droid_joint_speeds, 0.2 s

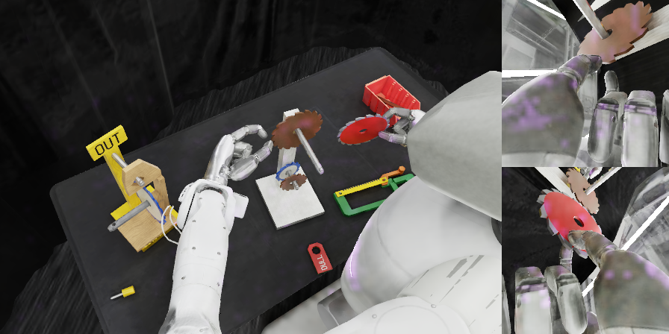R joints -28 -63 73 120 -59 -41 29, 353 -199 235, 51 86 -6, -86 50 -7, 2, tips -37 -90 191, -38 -96 191, -24 -78 98, -3 -82 92, 18 -87 80. L joints 63 -54 6 89 -37 6 28, 465 60 282, -20 -98 -1, 98 -19 -10, 14, tips -42 81 194, -41 101 193, -25 75 101, -5 78 96, 15 81 86. Camera 65 416 960, 44 -35 -83, -61 -80 1

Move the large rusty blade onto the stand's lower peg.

[0.00, 0.00, 0.00, 0.00, 0.00, 0.00, 0.00, 1.00, 0.000, 0.000, 0.000, 0.000, 0.000, 0.000, 0.000, 0.000, 0.000, 0.000, 0.000, 0.000, 0.000, 0.000, 0.000, -0.01, 0.09, -0.01, 0.08, 0.00, -0.15, -0.10, 0.83, 0.000, 0.000, 0.000, 0.000, 0.000, 0.000, 0.000, 0.000, 0.000, 0.000, 0.000, 0.000, 0.000, 0.000, 0.000]
